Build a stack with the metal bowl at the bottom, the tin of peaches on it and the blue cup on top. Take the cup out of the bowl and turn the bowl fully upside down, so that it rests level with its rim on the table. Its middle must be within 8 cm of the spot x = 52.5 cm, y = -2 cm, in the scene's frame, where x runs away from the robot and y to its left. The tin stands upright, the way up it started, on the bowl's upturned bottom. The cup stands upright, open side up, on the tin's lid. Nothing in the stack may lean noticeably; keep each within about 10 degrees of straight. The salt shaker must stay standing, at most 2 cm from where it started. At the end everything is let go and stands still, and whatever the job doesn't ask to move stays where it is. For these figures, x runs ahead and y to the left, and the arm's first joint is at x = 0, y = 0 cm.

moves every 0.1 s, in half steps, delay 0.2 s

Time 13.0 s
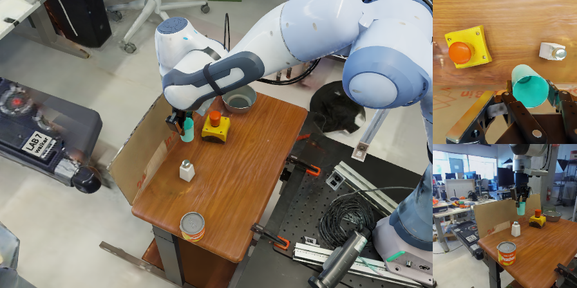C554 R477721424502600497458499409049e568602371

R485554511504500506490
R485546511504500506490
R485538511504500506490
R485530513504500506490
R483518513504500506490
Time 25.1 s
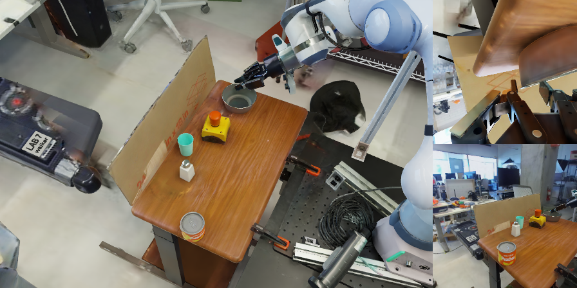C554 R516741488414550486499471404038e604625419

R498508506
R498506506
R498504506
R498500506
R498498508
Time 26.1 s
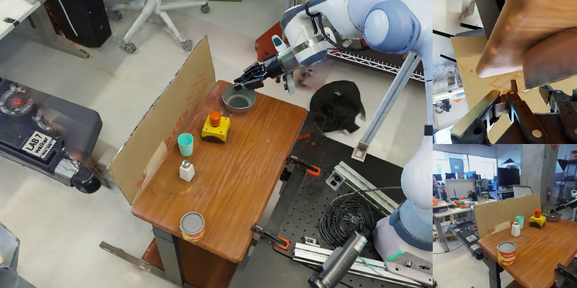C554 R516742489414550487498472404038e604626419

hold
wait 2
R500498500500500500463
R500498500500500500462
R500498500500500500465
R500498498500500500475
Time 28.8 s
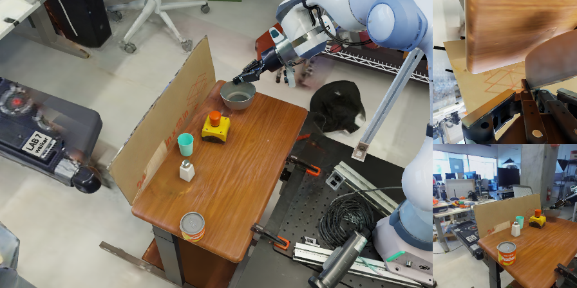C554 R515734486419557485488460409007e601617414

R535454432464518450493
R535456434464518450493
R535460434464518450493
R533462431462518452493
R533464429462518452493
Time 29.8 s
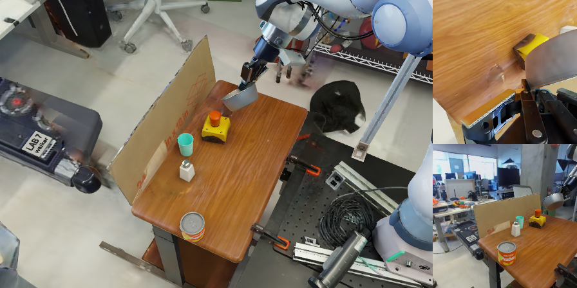C554 R520721463452580465446441439007e594601397

R531482439464518452493
R531484443464518452493
R530486447464518450493
R528490449466518450493
R526494451466516448493
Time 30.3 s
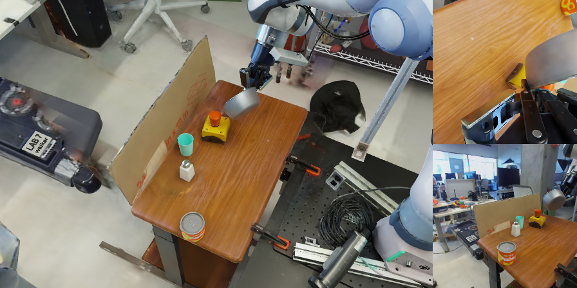C554 R523719450468580450427445460007e591600394

R526498453466516448493
R526502453464516448493
R526504457464516448493
R526506459466516448493
R526506461466514446493
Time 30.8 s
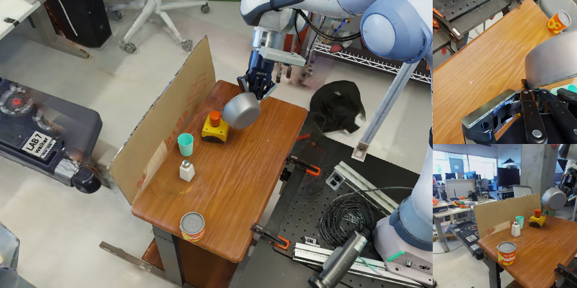C554 R526717438481573434411458479007e588602395

R526508461466514446493
R524510463466514446493
R524514465466514446493
R524518467466514446493
R519520469466514448493
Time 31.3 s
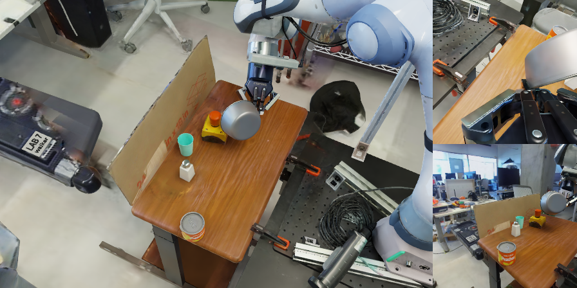C554 R528719428490559420402479497007e584609399

R517520469466514448493
R511522469464516450493
R509524470464516450493
R509526472464516450493
R511528474464514450493
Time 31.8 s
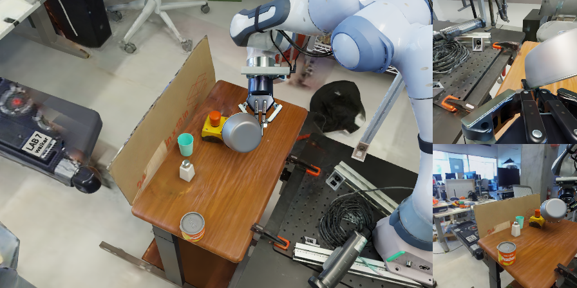C554 R531724419496542409400506507007e581618404

R511530476462514450493
R511532478462514450493
R509534482464514452493
R509532488468512456493
R508526492474510461493
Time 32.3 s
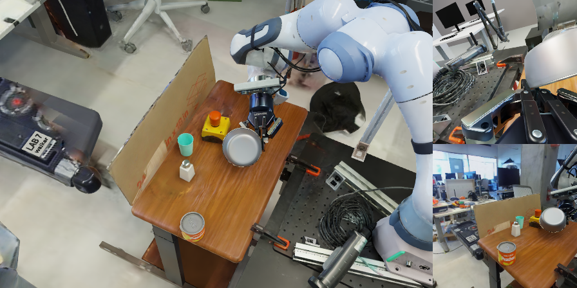C554 R532730411495522403406533512007e577630409

R508514502481506471493
R506508508487504477493
R505506512491500482493
R503506512493500484493
R506508510493500484493
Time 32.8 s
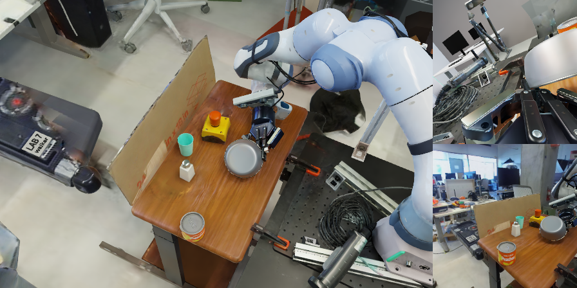C554 R533736407491510401413548513007e577639412

R506510510493500486493
R506510510495500486493
R505508512495498488493
R505502512497498488493
R505498512496498490493
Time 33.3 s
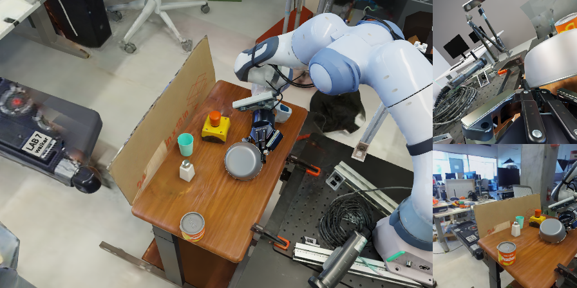C554 R533739407490508401415551513007e577642413

R505494512496498490493
R505494512496498490493
R505494512496498490493
R505494512496498490493
R506496510496498492493
R506498508498498494493
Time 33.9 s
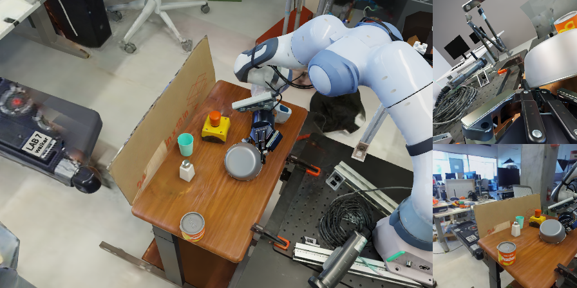C554 R533740407490507401416552512007e576644413

R504500504
hold
hold
hold
hold
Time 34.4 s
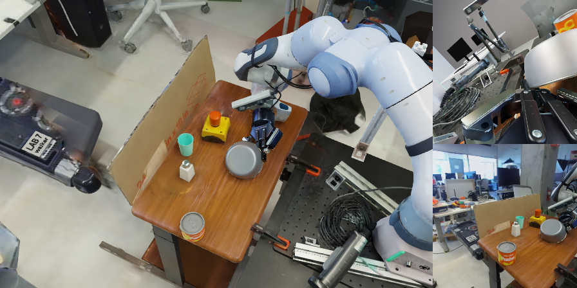C554 R534739409491507401417555511007e577645413

hold
R502500498500500500515
R502500498500500500515
R502500498500500500514
R502500498500500500506
hold
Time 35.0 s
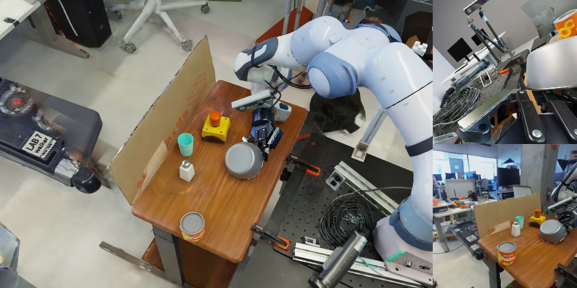C554 R534739409491506401417555511019e577645413

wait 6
R502504502506498506500
R502506504510496510500
R504514510519494521500
R501518518529492529500
R501520522534490536500
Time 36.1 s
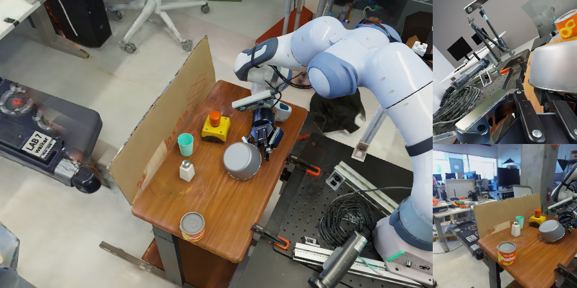C554 R534740409491507401416553511022e577645413

R499518524536490538500
R501518526538490538500
R503520526538490538500
R505518530534490536500
R507512530531490529500
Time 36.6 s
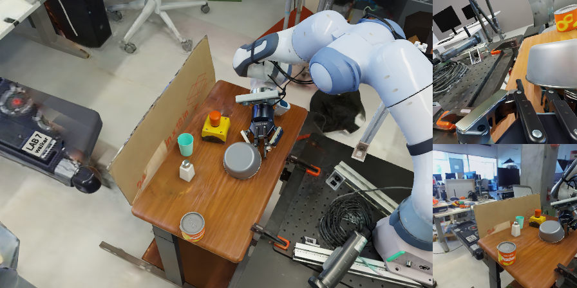C554 R534745415492524403407532515022e577641412

R505508522523492523500
R505504520517494515500
R505502518514496511500
R505500518512496509500
R503500520512496509500
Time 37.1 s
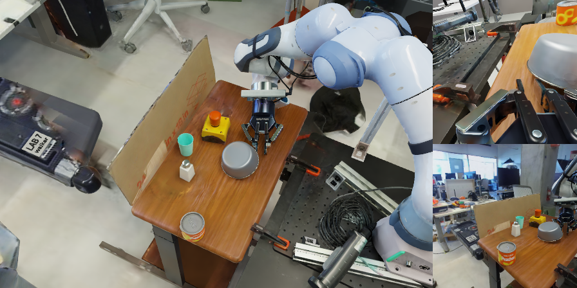C554 R534747420492535407402516515022e577637411

R501500516510496506500
R501500518508496506500
R501500522508498506500
R501500522508498504500
R499500520508498504500
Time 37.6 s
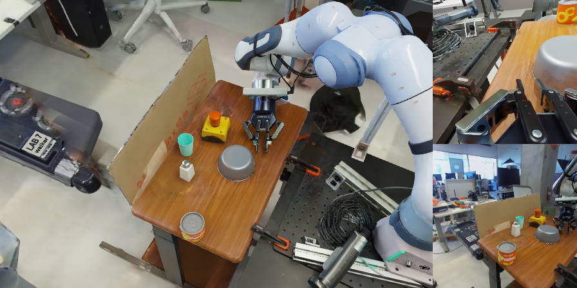C554 R535747422492538408402513514022e578636411

R499500516506498504500
R497500512506498504500
R500500510506498504500
R500502510506498504500
R500500508
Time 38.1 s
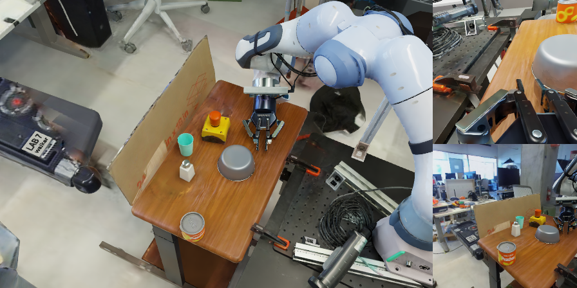C554 R535747423491539408402512515022e578636412

R498498506
hold
hold
hold
hold
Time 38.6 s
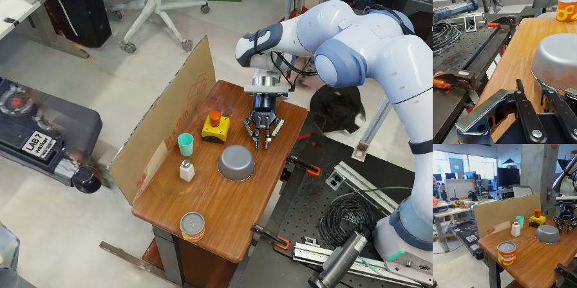C554 R535747425491541409402510514022e578635411

hold
R500490498504494502505
R502478498510488504505
R498456494522480511512
R492438490529472515509
R485428473535466518515
R482424459537464518509
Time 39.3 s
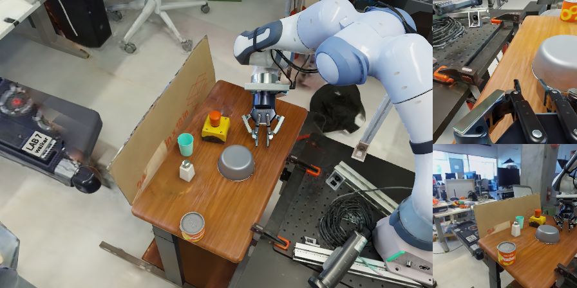C554 R535744426495546411401506508033e578631409

R473438437537464518515
R468450420535466518509
R479468427525476513506
R478480423522478511508
R476488423522480511508
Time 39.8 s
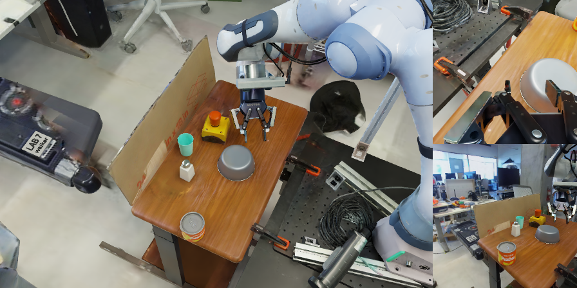C554 R528733421507565424401495486054e576613396

R468492420521480513506
R460492414523478513507
R458488412525476513507
R458488414525476513506
R460486414525476513507
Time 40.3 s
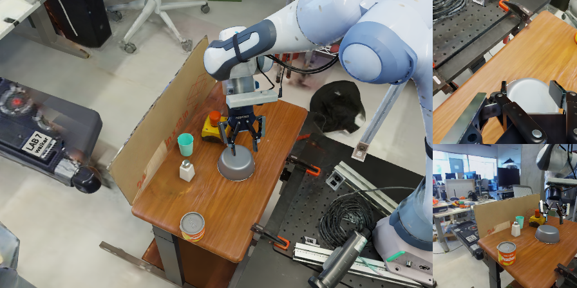C554 R519732408511576436405490471066e575603384

R460488416525478513507
R464488422524480511507
R462490422526480511505
R460490422526480511505
R462492424526482509500
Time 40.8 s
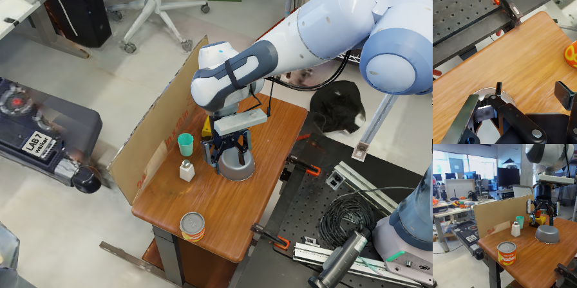C554 R508730393513587452413487453077e576596373

R462492422526482509500
R460492424526482511500
R463494428524482511500
R461494428526482511507
R461494428526482511507
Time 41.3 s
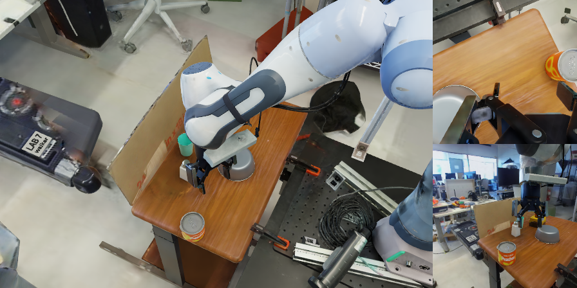C554 R498729379511594468423488438081e577592363

R463496434524484509505
R469498438522486509500
R474500451520488507500
R482502461516490507500
R487502469514494505500
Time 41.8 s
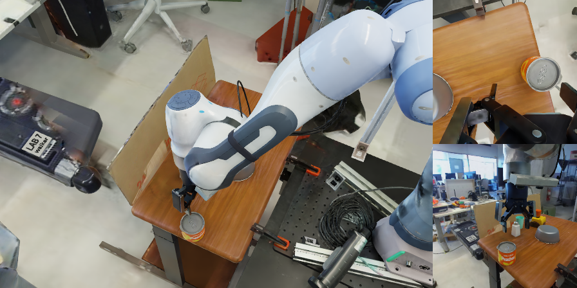C554 R489729366506599485434493425088e576591356

R491502476512496505500
R495502480510498502500
R501502488506500500500
R502506490506500500500
R502510492508500502500
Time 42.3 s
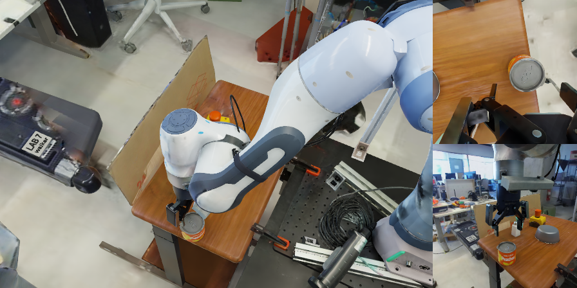C554 R484729360503600493440496420088e576591352

R500514492510498502500
R501518488510496502500
R502516492508500502500
R504514496
R506512502
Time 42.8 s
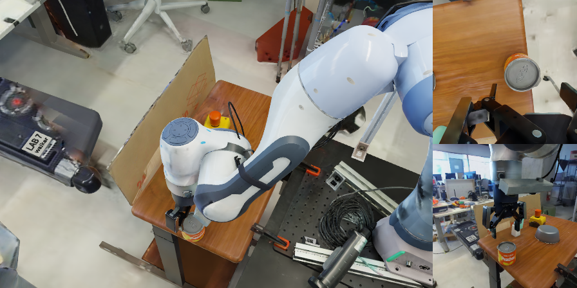C554 R483729358500600498444498417088e575591351

R506512504502506498500
R506510504502506498500
R506510502
R502508500
R500506500
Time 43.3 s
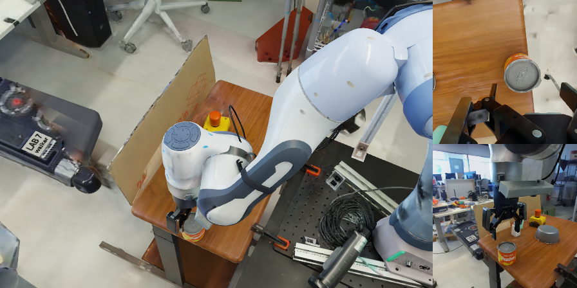C554 R483730358500600499443499418088e575591350

hold
hold
hold
hold
hold
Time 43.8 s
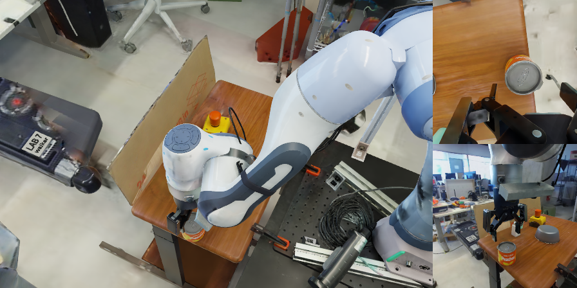C554 R484731358500600500443500418088e574592350

R498510498500494500500
R498520498500488500500
R498542496500480500500
R498554494498474500500
R498548494498476498500
R498546496498480498500
R496538498498484500500
R492532500498486500500
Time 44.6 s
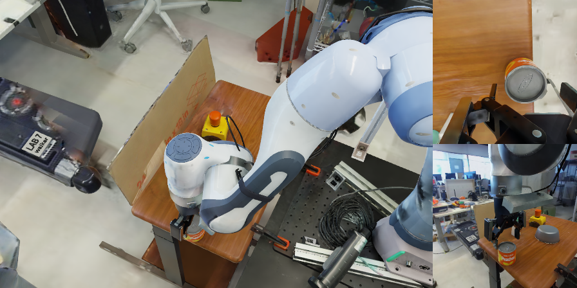C554 R484738358500600501450501413088e571594350

R492528500496488500500
R492522500496488500500
R492520502496490500500
R492518502496494502500
R492520504496496502500
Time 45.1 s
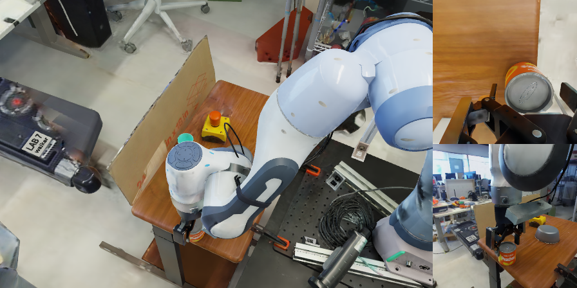C554 R485744358501600501456501410088e568597350

R494518504
R494512502
R494508502
R494502500
R492500500
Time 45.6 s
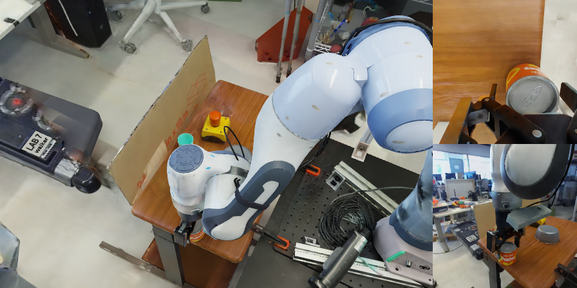C554 R485747358500600501456501410088e566599350

R492500500
R494500500
R496500500
hold
hold
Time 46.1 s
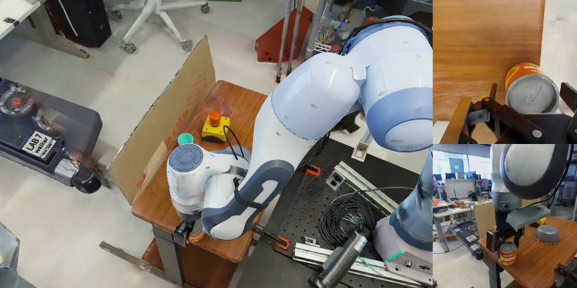C554 R484747358500600500457500410088e566599351

hold
R500500496
hold
hold
hold
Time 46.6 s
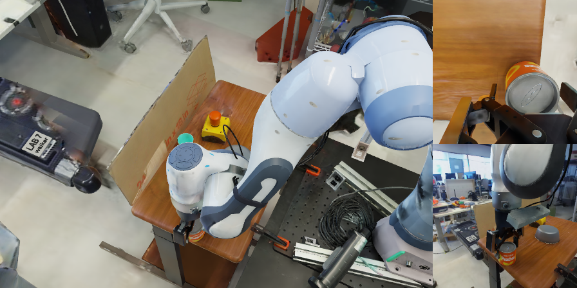C554 R484747358500600499458499409088e565599352

hold
R502500500500500498460
R502500500500500498460
R502500500500500498460
R502500500502500498460
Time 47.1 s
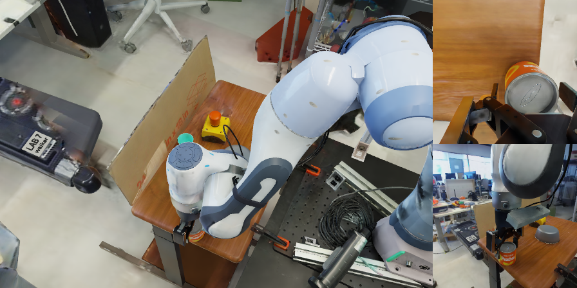C554 R484747358500600499458499409081e565599352

R500500500502498500460
R500500500502498500460
R500500500502500500460
R500500500502500500460
hold
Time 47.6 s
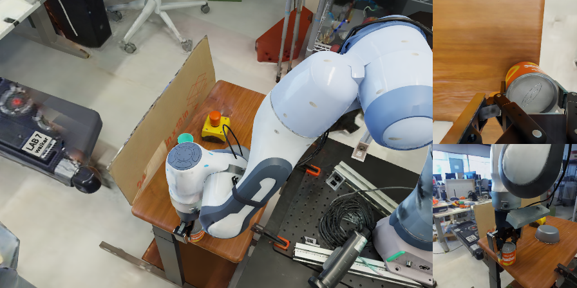C554 R484747358500600499458499409066e565599352

hold
hold
hold
hold
hold
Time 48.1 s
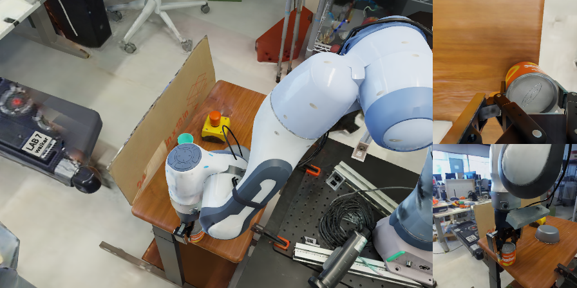C554 R484747358500600499458500409066e565599351

hold
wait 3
R502476500
R502450500
R511412517
R523378531500502500490
